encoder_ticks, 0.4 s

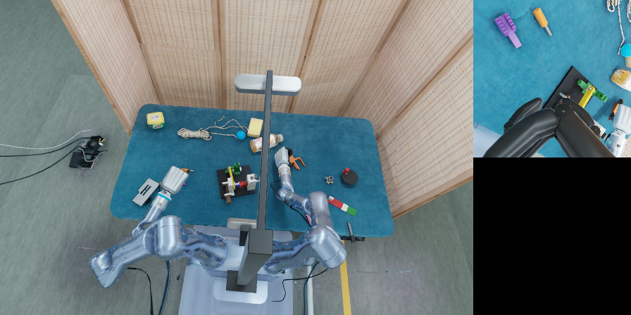R joints 54 -121 27 -36 -48 45 -94, 542 -212 16, 17 -35 -92, 87 49 -3, 59, tips -37 92 122, -52 137 137, -52 87 95, -55 85 65, -70 83 53. L joints 19 -90 -42 -91 -39 -55 197, 323 287 179, 37 -35 -86, 73 -47 50, 25, tips 21 100 114, 44 116 137, 38 76 82, 48 74 63, 62 70 51. Camera -155 32 1297, 47 2 -88, 8 -100 2
2664,668,2358,1640,1504,2559,983,59,-37,92,122,-52,137,137,-52,87,95,-55,85,65,-70,83,53,2264,1026,1566,1016,1608,1426,4289,25,21,100,114,44,116,137,38,76,82,48,74,63,62,70,51

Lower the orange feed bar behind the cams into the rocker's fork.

2675,647,2350,1698,1479,2542,1027,65,-36,93,121,-52,136,137,-52,87,95,-55,85,65,-70,83,53,2264,1026,1566,1016,1608,1426,4289,30,20,100,114,44,116,137,38,76,82,48,74,63,62,70,51
